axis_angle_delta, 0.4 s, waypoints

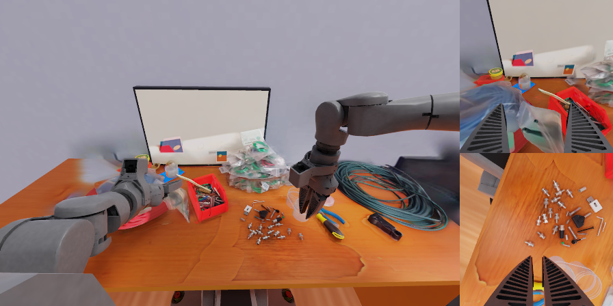R 187 -234 99, 0 1 -100, 92 39 0, 18. L 252 247 171, 88 -1 -48, 0 -100 1, 119. Base. Camera -240 24 575, 86 -1 -50, -1 -100 1

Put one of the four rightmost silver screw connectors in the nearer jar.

right position: -0.4 1.2 -1.4; rotation: -0.02 0.01 1.00 16.1; gripper: 1.9
left position: 0.0 0.0 0.0; rotation: -0.20 -0.98 -0.04 0.1
